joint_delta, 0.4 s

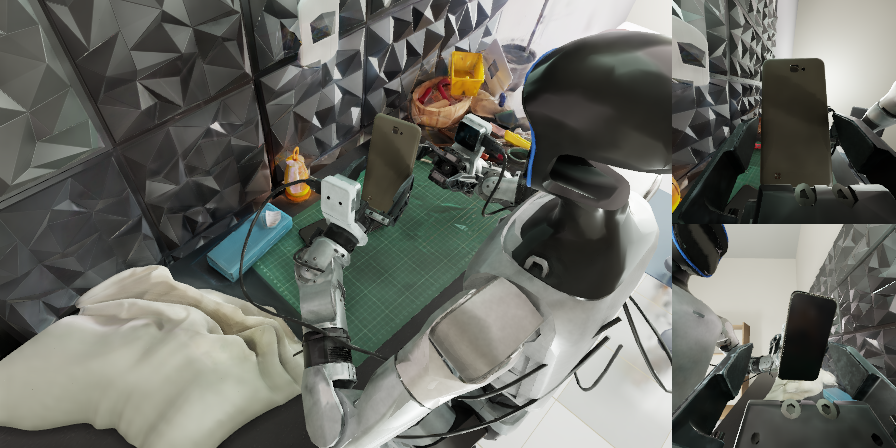R joints -14 -36 24 2 74 -23 77, 219 -69 196, 5 81 59, 100 -3 -3, 82. L joints -22 45 -25 -19 -62 -1 -42, 248 -4 205, 18 -93 33, -98 -15 12, 78. Camera -38 367 663, 45 -43 -78, -69 -73 0

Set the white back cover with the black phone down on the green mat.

R485541512507507494507500 L506441500512490447455486
